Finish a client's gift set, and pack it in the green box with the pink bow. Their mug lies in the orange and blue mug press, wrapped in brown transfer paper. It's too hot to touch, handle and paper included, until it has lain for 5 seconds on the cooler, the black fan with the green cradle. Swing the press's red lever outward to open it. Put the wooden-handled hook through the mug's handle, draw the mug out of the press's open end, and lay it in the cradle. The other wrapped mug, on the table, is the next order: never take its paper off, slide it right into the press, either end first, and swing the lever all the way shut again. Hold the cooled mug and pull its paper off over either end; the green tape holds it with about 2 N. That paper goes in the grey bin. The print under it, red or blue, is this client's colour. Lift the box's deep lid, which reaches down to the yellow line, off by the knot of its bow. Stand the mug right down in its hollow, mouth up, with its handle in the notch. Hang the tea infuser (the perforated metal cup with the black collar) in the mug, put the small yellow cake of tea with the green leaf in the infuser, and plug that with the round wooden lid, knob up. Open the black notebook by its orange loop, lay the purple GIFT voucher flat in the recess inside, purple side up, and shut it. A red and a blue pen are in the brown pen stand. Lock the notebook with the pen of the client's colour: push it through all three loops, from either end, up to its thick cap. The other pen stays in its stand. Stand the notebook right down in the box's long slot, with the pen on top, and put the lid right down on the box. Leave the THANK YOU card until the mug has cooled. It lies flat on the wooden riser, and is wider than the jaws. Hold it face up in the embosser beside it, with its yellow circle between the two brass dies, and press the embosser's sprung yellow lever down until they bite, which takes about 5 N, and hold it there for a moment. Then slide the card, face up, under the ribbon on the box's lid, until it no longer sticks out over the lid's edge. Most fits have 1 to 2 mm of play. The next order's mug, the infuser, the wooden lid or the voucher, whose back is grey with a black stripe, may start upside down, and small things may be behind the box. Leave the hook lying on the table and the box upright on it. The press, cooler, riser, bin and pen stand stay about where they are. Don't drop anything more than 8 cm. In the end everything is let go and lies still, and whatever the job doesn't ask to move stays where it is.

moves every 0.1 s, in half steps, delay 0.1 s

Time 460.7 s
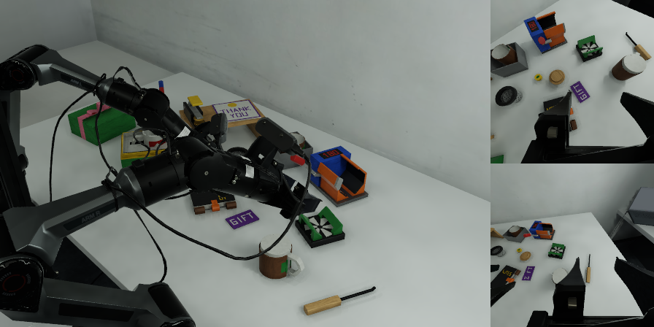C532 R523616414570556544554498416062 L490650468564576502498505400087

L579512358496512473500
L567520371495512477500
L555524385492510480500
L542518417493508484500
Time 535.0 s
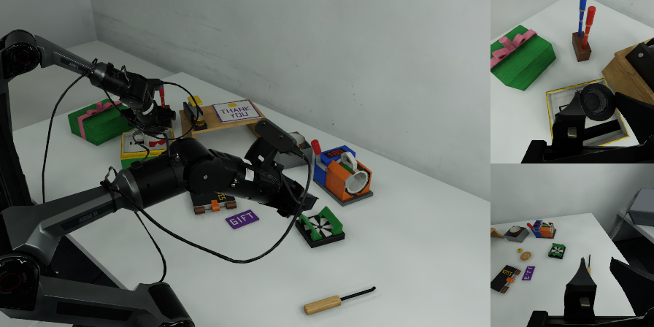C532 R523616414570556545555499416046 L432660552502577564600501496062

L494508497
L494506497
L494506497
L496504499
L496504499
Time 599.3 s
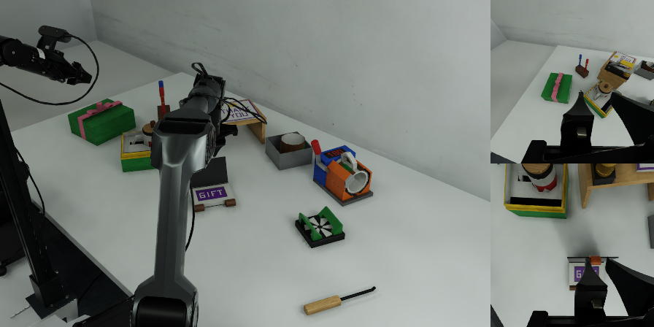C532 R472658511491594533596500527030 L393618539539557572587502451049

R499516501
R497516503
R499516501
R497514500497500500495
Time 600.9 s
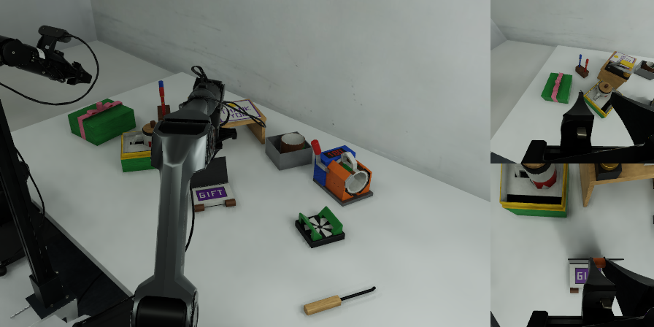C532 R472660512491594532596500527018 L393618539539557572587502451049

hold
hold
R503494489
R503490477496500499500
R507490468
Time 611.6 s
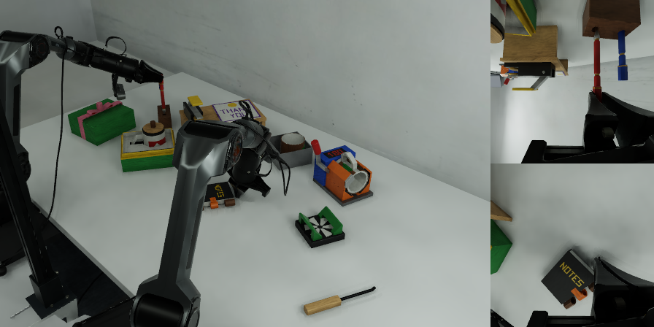C532 R494680499485594531580530448000 L433640592586542528469501595014

L529442458507520507490
L550444426513534516490
L565446400517544523490
L571454372524552530490
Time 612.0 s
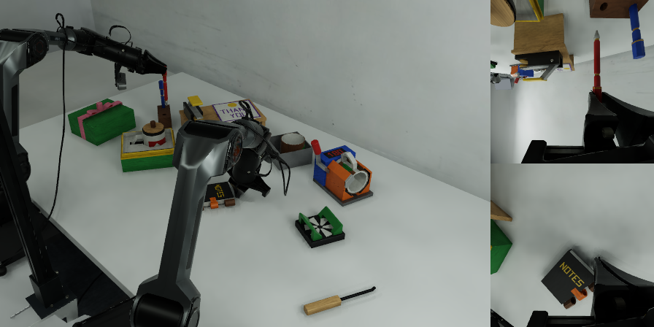C532 R494680499485594531580530448000 L439632585587545520480495598014

L571464355528558534490
L560478347533560540490
L548490344538562541490
L533502348543562542490
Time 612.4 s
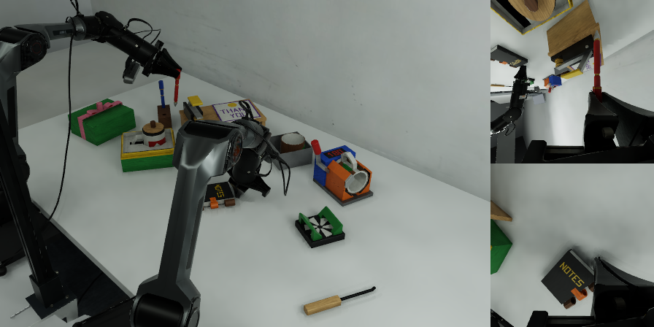C532 R494680499485594531580530448000 L452627562580559500516478596014

L521508353546562542490
L509516363549562539490
L497526368553562537490
L486534380553564535490
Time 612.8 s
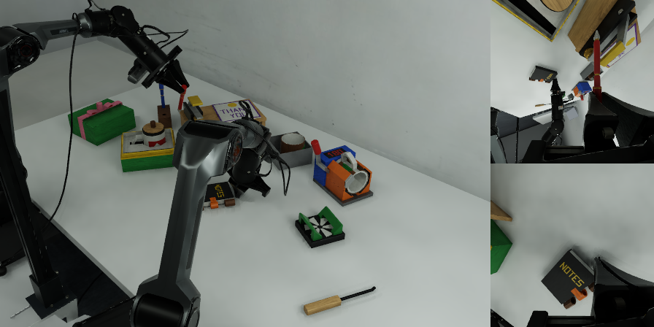C532 R494680499485594531580530448000 L457628537564576491554464576014

L479538389555564533490
L476538404556564529490
L474538413558566525490
L473540423558566519490
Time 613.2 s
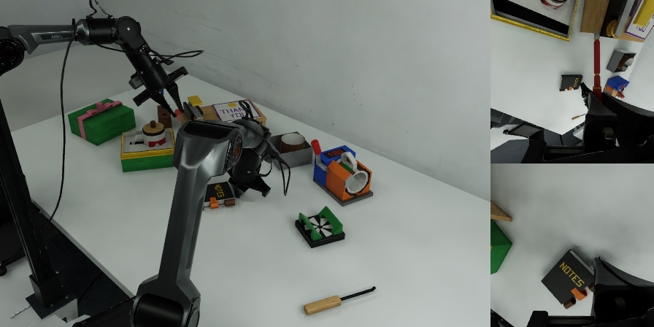C532 R494680499485594531580530448000 L455635516545589492584461538014

L474542430558568516490
L474544436556570512490
L474544439555570511490
L474548442554572506490
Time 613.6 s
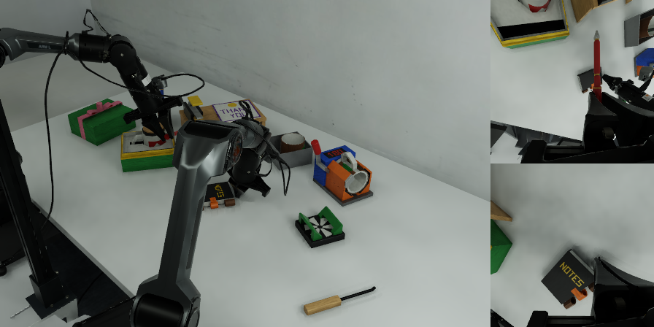C532 R494680499485594531580530448000 L450643502534594502594466491014

L475550443552574505490
L475554446548576503490
L474556445547578502490
L470562443542580500490
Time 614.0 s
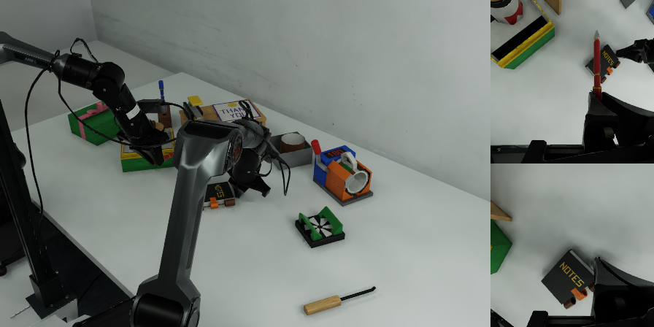C532 R494680499485594531580530448000 L445653490532594512581479446014

L467568440541582499490
L465570442533578499490
L464572443525574497490
L471562456517560497490
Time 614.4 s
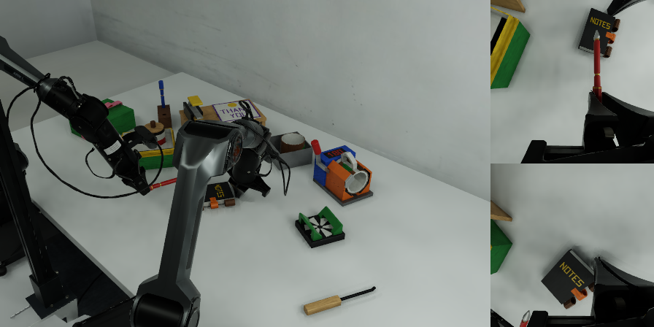C532 R494680499485594531580530448000 L438666480535592515550495414014

L478554466511546497490
L495542483507528496490
L504536493504516499490
L509530497501506499490
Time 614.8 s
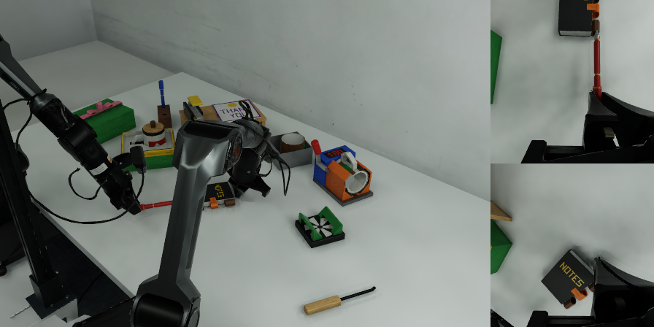C532 R494680499485594531580530448000 L434675475539591512528500404014

L508528500
L506520503
L503512503
L501506504
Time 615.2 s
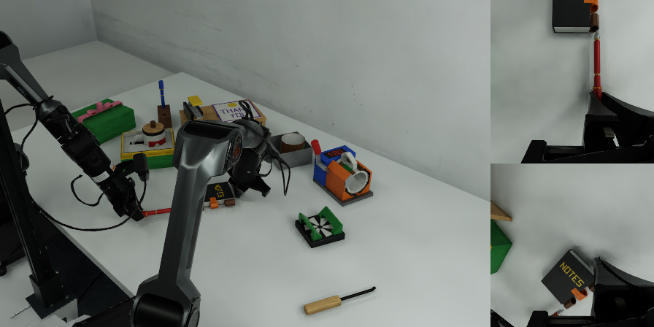C532 R494680499485594531580530448000 L435678475540591511526501404014

L500504503
L499504504
L499504504
L500504503
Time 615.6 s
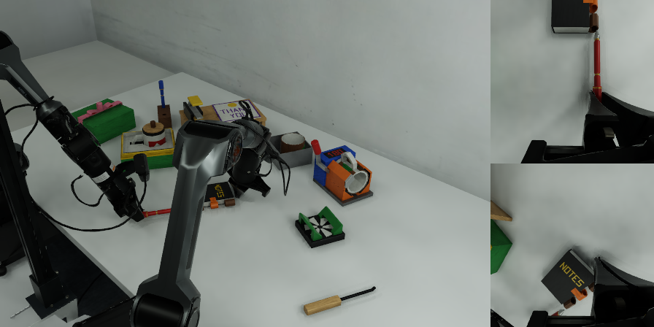C532 R494680499485594531580530448000 L435679475540591511526500403014

hold
hold
hold
hold
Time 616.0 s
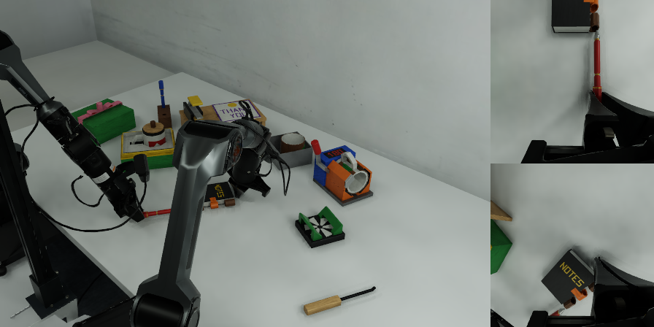C532 R494680499485594531580530448000 L435679475540591511526501403014

L501502501
L506504503
L510504504500498500490
L513504504
L516500502
L520496500
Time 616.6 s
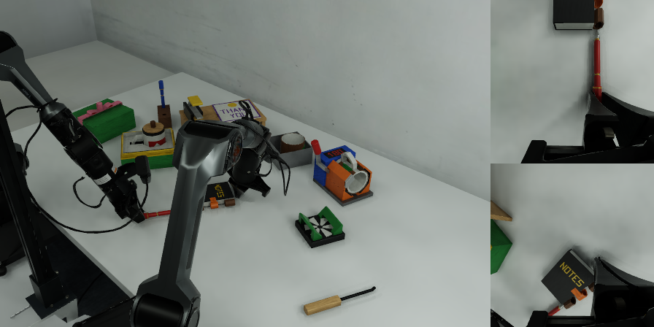C532 R494680499485594531580530448000 L436681476539591512527501404014

L517494500
L513494499
L510494499
L509494497
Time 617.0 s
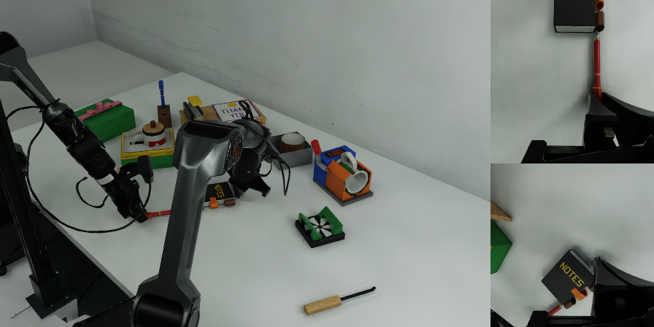C532 R494680499485594531580530448000 L437681476539591512527501404014

L509494497
L509494497
L506496497
L504498499
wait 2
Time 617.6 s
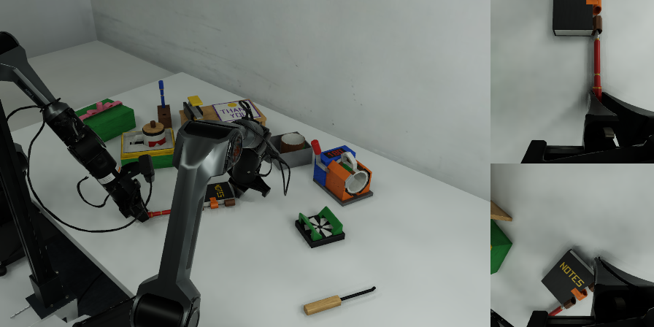C532 R494680499485594531580530448000 L438680476540591512527501404014

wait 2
L504500501
L510498502
L511498503
L513498504
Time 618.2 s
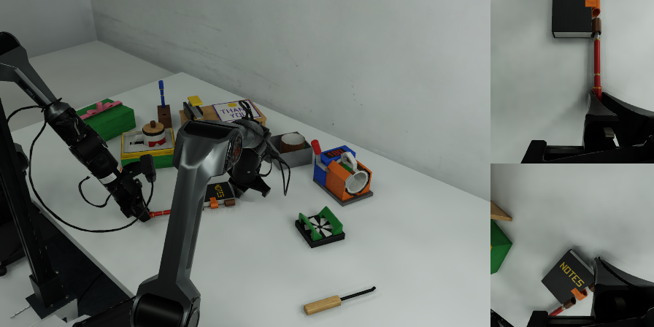C532 R494680499485594531580530448000 L439680476540591512526501404014

L516500504
L520500506
L524498507
L527496507
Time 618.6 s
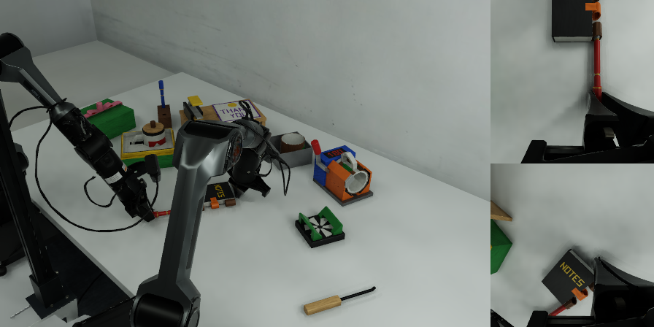C532 R494680499485594531580530448000 L442680477540591512526501404014

L528496509
L528498509
L528498512
L528496512
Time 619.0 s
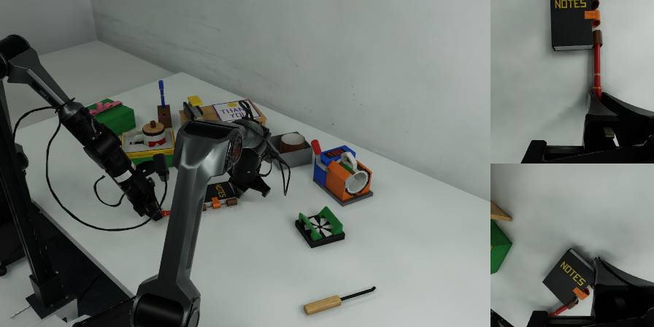C532 R494680499485594531580530448000 L446680477540591511526501403014

L527496510
L528496512
R497502497 L531496512
R493504496 L534496512
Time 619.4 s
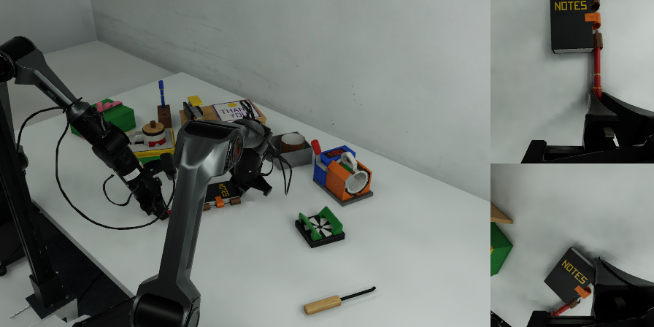C532 R495680500486593532580530448000 L450680478539591511527500404014

R490504496 L535494513
R489504494 L537494512
R490506493 L535494510
R490506493 L538494513
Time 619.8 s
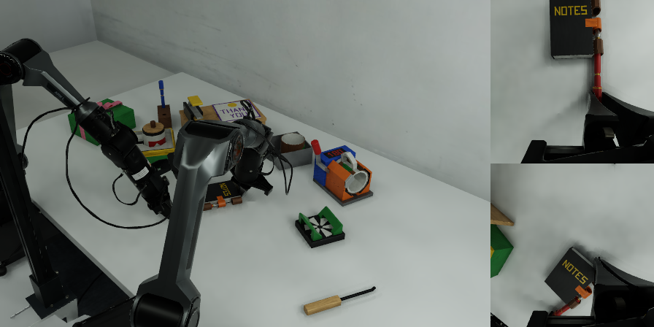C532 R495679500486593533580530448000 L454681480538592512528501404014

R492504494 L535492510
R492504494 L539494512
R492506494 L544494516501504496490
R489506494 L549492516501504493490
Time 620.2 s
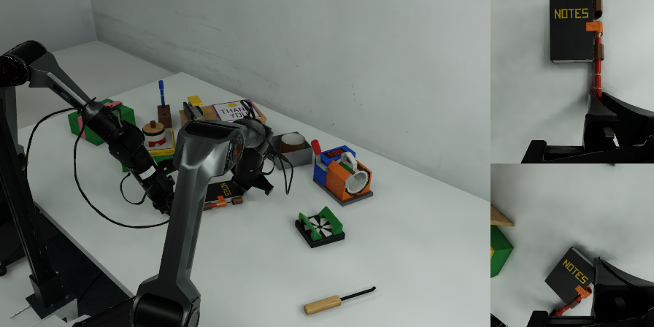C532 R495679500486593533580530448000 L457681480536593512529501404014

R493504496 L541492510501506493490
R507500501 L530494505
R511500503 L528494503
R511500503 L531494503
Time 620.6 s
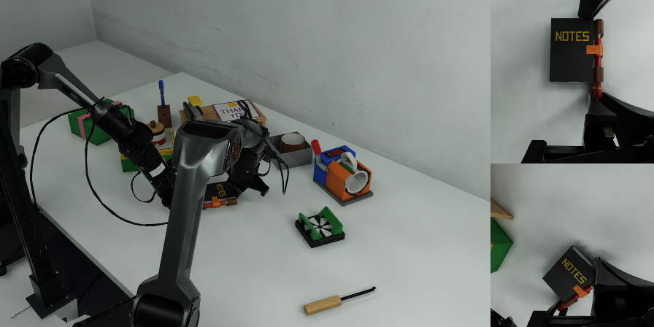C532 R493680499485594531580530449000 L461681483537592512528502404014

R511500503 L531494503
R510500502 L531494503
R508500503 L531494503
R503500503 L531494506
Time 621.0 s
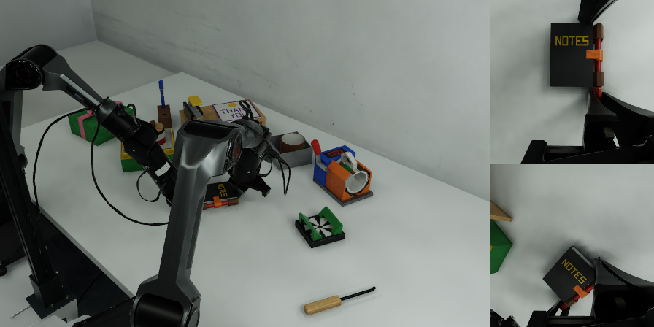C532 R494680499485594531580530448000 L464681483537592512527501404014

L527494505
R496500501 L523494503500502494490
R494500500 L520494503500502494490
R494500500 L520494503501502493490
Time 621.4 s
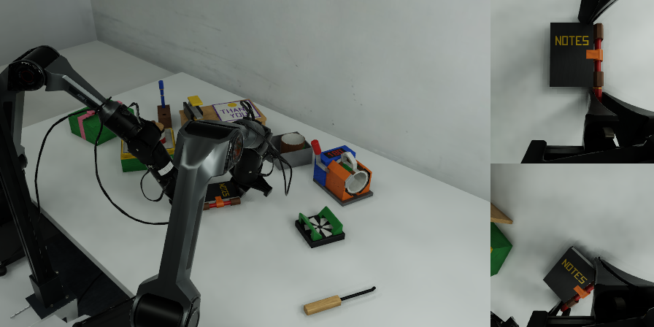C532 R495680499486594532580530448000 L465681483536593512528501404014

R494500500 L520494503501504493490
R494500500 L520494503501502493490
R494500500 L520494503501502493490
R494500500 L520494503501502493490
R494500500 L520494503501504493490
R497500500 L520494503501504493490
R497500500 L520494503501504493490
R496500501 L520494503501502493490
L520494503501502493490
L520494503501502493490
L520494503501504493490
L511494500501504493490
L501494499501504493490
R504488501 L503496497501504493490
R511478503 L504496499500504494490
R521462504 L503496500
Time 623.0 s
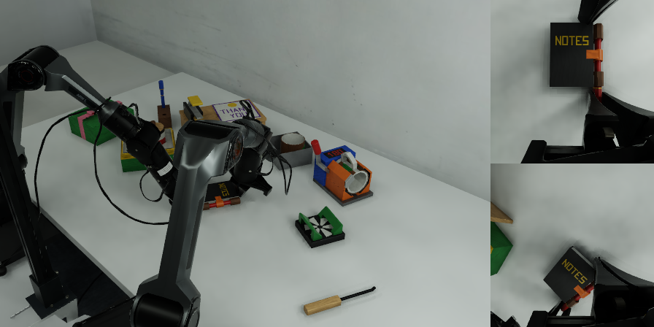C532 R494679499485594532580530448000 L465681483537592512529501404014

R531446506 L503496500501504496490
R549434502503506497500 L503480503
R569424499507510493500 L501464507
R595404483516518485514 L500448514
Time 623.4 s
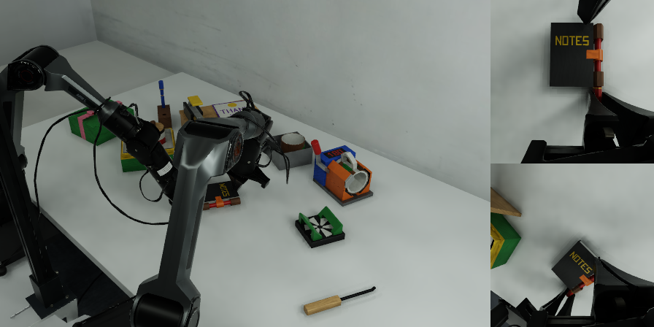C532 R492674499480594526581531451000 L465680483537592512527501404014

R618384463520522478507 L496436521
R631370439526528472509 L493434530
R631372419526530469505 L490436535
R624378404527530468511 L485444542500498500490
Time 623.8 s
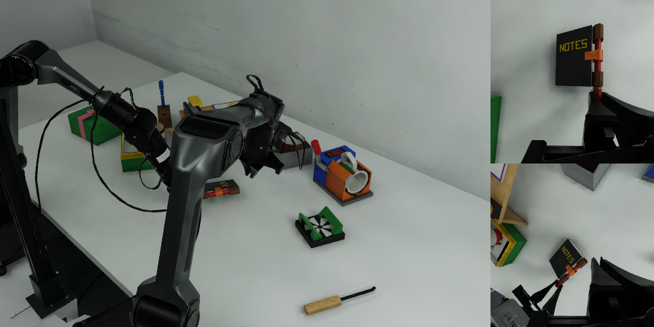C532 R503659492489594533580528447010 L464673486538592511526501403014

R620380397529532464508 L484452546
R612382385529530461511 L482460551
R605386378527530459508 L480466554
R592392368526530458512 L478474555
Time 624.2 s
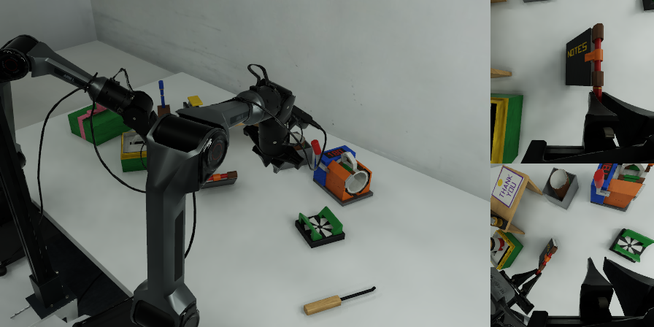C532 R515642474506590542577523440023 L462667494539591511526501403014

R582398361525532456509 L475480558
R570406354523532452513 L475490555
R560412347522534451509 L475498552
R546422341522534448512 L481502532
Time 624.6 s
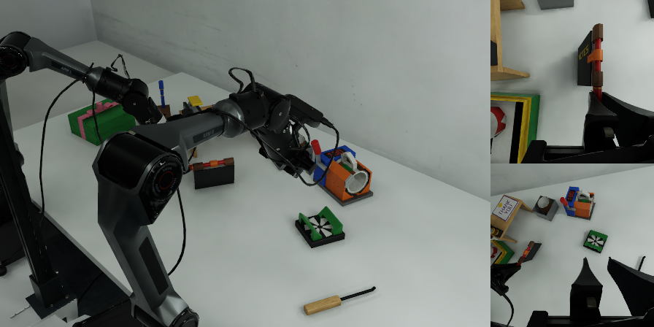C532 R521629452527583548572516432039 L460663503540591512526501404014

R534428338520534446509 L486504514
R522442350516534448505 L489504500
R514450363512532449500 L492504494
R514460394510528456500 L492504494
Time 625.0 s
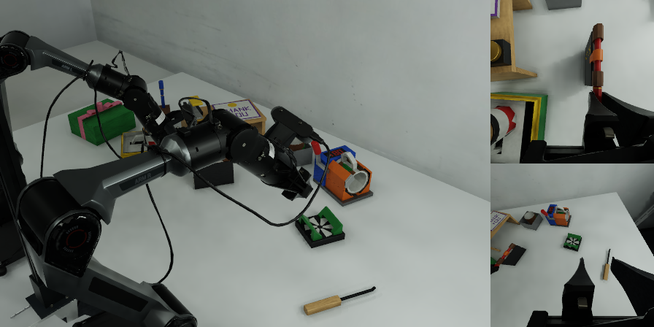C532 R522622427551571548564506423049 L459663507539591512527501404014

R514464417509524463500 L492504494
R518466449509518472500 L490504496
R522468471507512479500 L493504496
R523468480509510483500 L494504497
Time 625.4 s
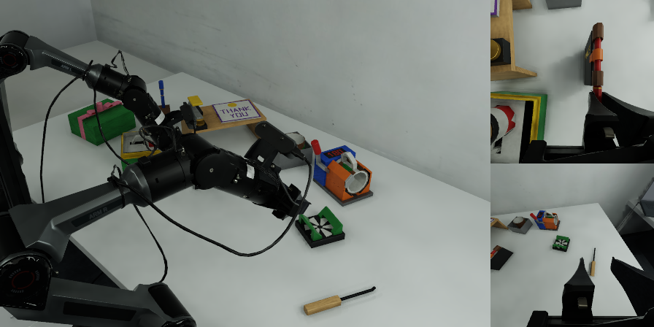C532 R520620416563564545558500419049 L459663507540591512527501404014

R524470485507510485500 L496504499
R521470488507508485500 L496502499
R520470489509508486500 L496502499
R518476490507508487500 L496502499
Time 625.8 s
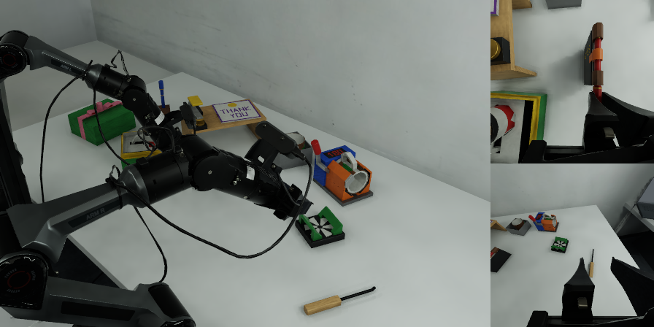C532 R521619415565562544557500418049 L459663506540591512527501404014

R511484494503504492500 L496502499
R504490499 L496502499
R503496497 L497502500
hold
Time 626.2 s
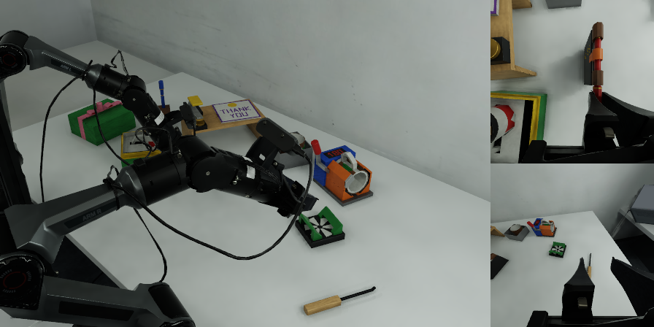C532 R523617414569558544555499416049 L459663506540591512527501404014

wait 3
L504502501
L507502501
L511502503
L514502503
L514502503
L511502503
